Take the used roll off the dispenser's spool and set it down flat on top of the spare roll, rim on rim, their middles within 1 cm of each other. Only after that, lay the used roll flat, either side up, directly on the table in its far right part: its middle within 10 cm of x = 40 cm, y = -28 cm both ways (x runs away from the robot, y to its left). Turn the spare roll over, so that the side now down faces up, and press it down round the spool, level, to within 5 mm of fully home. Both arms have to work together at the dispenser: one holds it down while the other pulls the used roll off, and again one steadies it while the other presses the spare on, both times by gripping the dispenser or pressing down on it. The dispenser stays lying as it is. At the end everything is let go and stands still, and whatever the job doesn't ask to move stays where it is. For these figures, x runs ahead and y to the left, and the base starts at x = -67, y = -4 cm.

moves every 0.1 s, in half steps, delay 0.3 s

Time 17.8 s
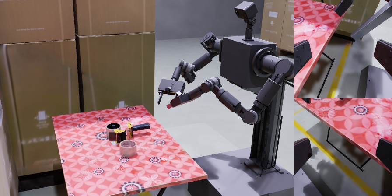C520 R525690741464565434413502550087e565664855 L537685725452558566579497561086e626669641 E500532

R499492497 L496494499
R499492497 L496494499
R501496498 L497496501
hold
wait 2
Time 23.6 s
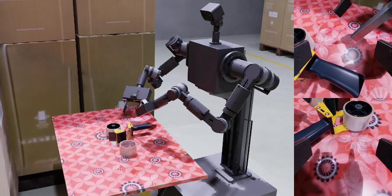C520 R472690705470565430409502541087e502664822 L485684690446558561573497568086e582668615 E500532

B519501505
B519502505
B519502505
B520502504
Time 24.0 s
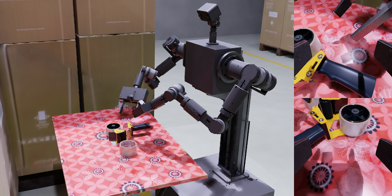C520 R467690702471565430408502540087e495664819 L481684687445558560573497569086e577668613 E500532

B520501504
B520501504
B520501504
B520501504
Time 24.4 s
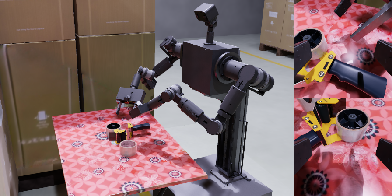C520 R463690698471565430408502539087e490664815 L476684683445558560572497569086e574668610 E500532

B519501504
B519501505
B519501505
B520501504
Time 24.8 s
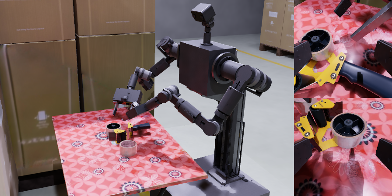C520 R459690695472565430408502539087e485664812 L472684680444558560571497570086e570668608 E500532

B520502504
B520502504
B520502505
B520501505
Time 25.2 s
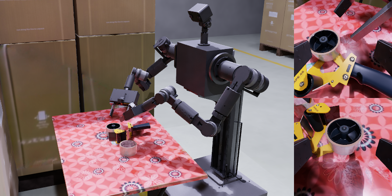C520 R454690691472565429407502538087e480664809 L468684677444558559571497570086e567668605 E500532

B519501504
B514501503
B509501502
B505501501
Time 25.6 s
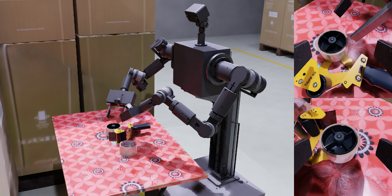C520 R450690688473565429407502537087e475664806 L464684673443558559570497571086e563668602 E500532

hold
hold
hold
hold
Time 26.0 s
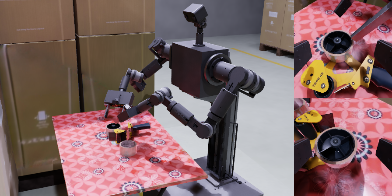C520 R448690686473565429407502537087e472664804 L462684671443558558570497571086e561668601 E500532

R506510501 L501510494501502498500
R512518499 L504518488
R513520500 L505518487
R512518499 L505518489
R512516499 L505516491502502501500
R511516501 L504514493
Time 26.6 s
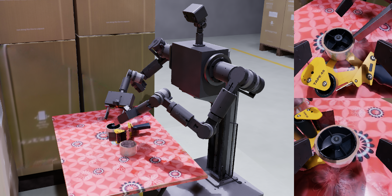C520 R449691686473565429407501536087e473665804 L462686670444558559571496571086e562668600 E500532

R507512499e501498507 L503510495
R504510500e498496508 L501510498
R500510500 L501510498
R500512500 L500508500
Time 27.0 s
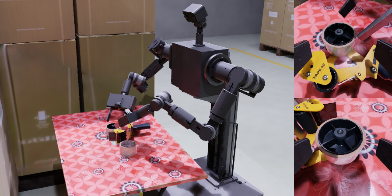C520 R452695686473565429407501536087e475667805 L463689668444557560571496570086e564670599 E500532

R502510501498502499500 L500506500
R502508501
R500508500
R500508500
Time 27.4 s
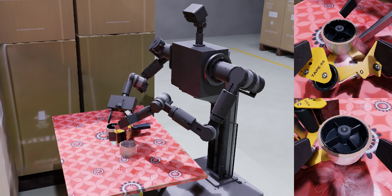C520 R452697685473565429407502536087e475667805 L463691668444557560571496570086e565671599 E500532

R500508500
R500506500
R500506500
R500506500
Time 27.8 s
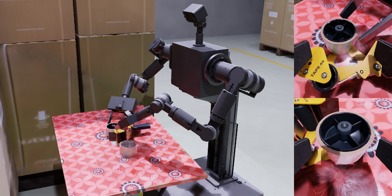C520 R452699685473564428407502537087e476668806 L463691668444557560571496570086e565671599 E500532

R500506500
R500504500
R500504500
R500506500
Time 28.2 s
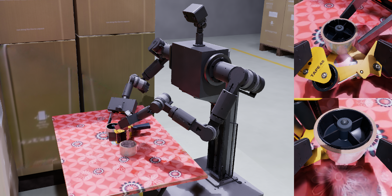C520 R452700685473564428407502537087e477668806 L463691668444557560571496570086e565671599 E500532

R500506500
R500506500e495494504
R500506500
hold
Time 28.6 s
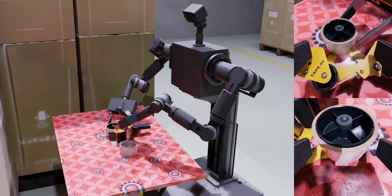C520 R452701685473564428407502537087e477669807 L463691668444557560571496570086e565671599 E500532

hold
hold
hold
hold
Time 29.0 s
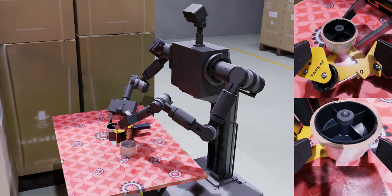C520 R453703685473565428407502537087e477668807 L463691668444557560571496570086e565671599 E500532

R496504494 L500506500
R493508487 L500512500
R493504483 L500510500
R492502480 L500506500
R492500480 L500506500
R492500480 L501506498
R492498480 L501504498
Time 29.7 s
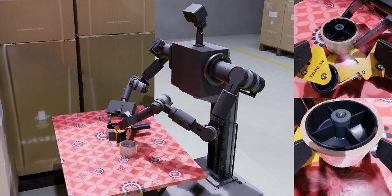C520 R451704683473565429407502537087e476668805 L463692668444557560572497570086e566671599 E500532

R494498481
R497500489499500502460
R499500497499500502460
R500498500500500500460e493492501
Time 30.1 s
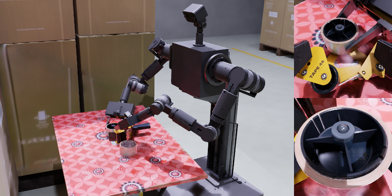C520 R449705679473565428407503537087e475668801 L462692668443556561571497570086e566671599 E500532

R500498500500500500460e493492501
R498498499500500500460
hold
hold
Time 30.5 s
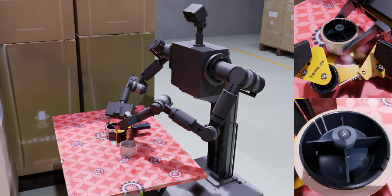C520 R449705678473564428407502537085e474667800 L462692668443556561572497570086e566671599 E500532

R500488500
R500476500
R498470499
R498472499
R498470499
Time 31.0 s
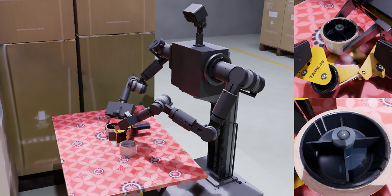C520 R449704678473565429407502537085e474667800 L462692668443556561572497570086e566671599 E500532

R498472499
R498472499
R500484500
R500484500
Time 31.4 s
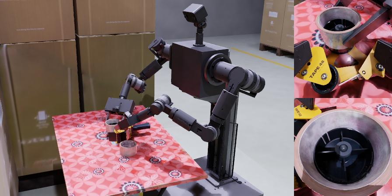C520 R449698678473565429407502537085e472665799 L462692668443556561571497570086e566671599 E500532

R498478499 L501500498
R498474499
R500480500 L503500499
R500484500 L505490496
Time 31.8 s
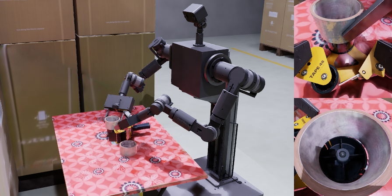C520 R448693677473564429407502537085e470663798 L462692668443556561572497570086e566671599 E500532

R500486500 L505480491
R500484500 L505474491
R500484500 L505472491
R498484499 L506474492
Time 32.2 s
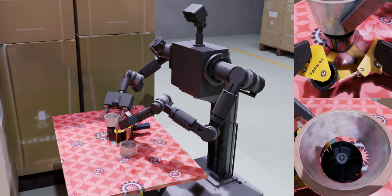C520 R448689678472564429407502537085e468661797 L463692668444557560571496570086e566671598 E500532

R500484500 L506474492
R500486500 L503478495
R500492500 L502488496
L501496498
